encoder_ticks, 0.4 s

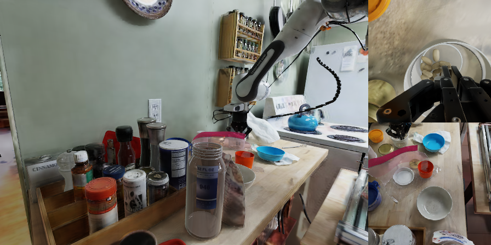R joints -10 20 6 -128 -3 147 -130, 535 -42 32, -4 0 -100, -80 -60 3, 8. Camera 64 763 315, 73 -65 -20, -67 -75 2
1930,2273,2115,590,2015,3715,568,8

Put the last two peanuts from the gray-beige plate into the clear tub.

1931,2269,2114,588,2014,3741,569,0
